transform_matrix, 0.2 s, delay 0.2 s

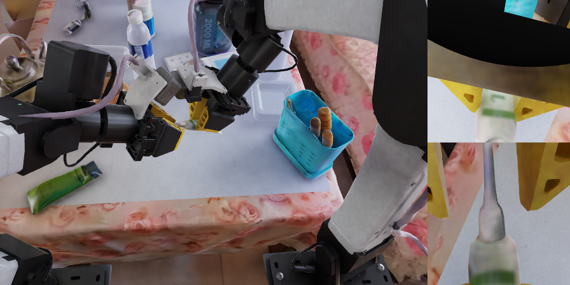R 251 -26 179, -24 58 -78, 93 38 0, 16. L 230 20 193, 34 -76 -55, -85 -49 16, 29. Camera -91 -1 608, 57 -9 -82, -8 -100 6
right matrix: -0.294 0.926 -0.237 0.251 0.724 0.378 0.578 -0.026 0.624 -0.001 -0.781 0.179; gripper: 0.016
left matrix: 0.398 -0.853 0.336 0.230 -0.415 -0.495 -0.764 0.020 0.818 0.165 -0.551 0.193; gripper: 0.029

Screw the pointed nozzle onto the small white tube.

right matrix: -0.304 0.931 -0.201 0.244 0.827 0.362 0.429 -0.063 0.473 -0.036 -0.881 0.131; gripper: 0.000
left matrix: 0.379 -0.861 0.340 0.219 -0.405 -0.484 -0.775 0.045 0.832 0.156 -0.533 0.215; gripper: 0.030
